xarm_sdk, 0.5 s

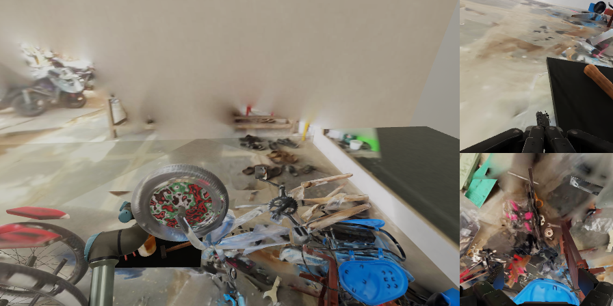R 374 -362 432, 45 1 -89, -2 100 1, 88. L 572 829 51, 46 -70 -54, -77 -62 15, 0. Camera -113 -180 1201, 73 50 -46, 57 -82 0
right.set_servo_cartesian([373.7, -362.4, 432.1, 179.7, 26.8, -179.1])
right.set_gripper_position(850)
left.set_servo_cartesian([572.0, 828.7, 50.8, 164.6, -56.2, -38.2])
left.set_gripper_position(0)

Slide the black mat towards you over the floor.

left.set_servo_cartesian([570.0, 822.6, 33.1, 167.3, -54.9, -42.0])
left.set_gripper_position(1)
